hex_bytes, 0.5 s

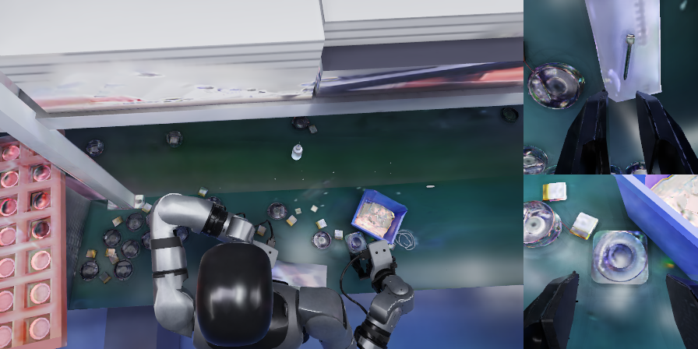R 273 957 142, -21 70 68, 96 1 28, 63. L -58 938 126, -3 99 -10, -31 -11 -95, 19. Camera 1000, 0 93 36, 100 0 0

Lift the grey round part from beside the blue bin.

7EB7F58F180080080031F800800800800800800BF5
